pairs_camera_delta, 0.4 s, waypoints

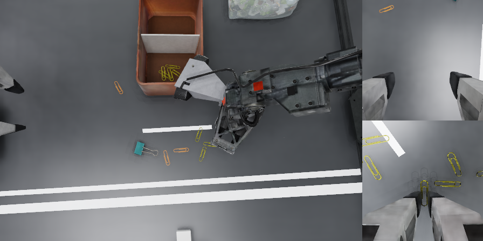R 108 1 692, 3 20 98, 46 -87 17, 5. L -264 -20 544, 49 12 86, 14 97 -22, 56. Camera 714, 1 -21 -98

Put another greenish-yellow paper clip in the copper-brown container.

R: position x=-45 y=-77 z=-88 rotation rx=-0.1 ry=-4.7 rz=-12.7 grip=-5 | L: position x=+0 y=+0 z=+0 grip=+1
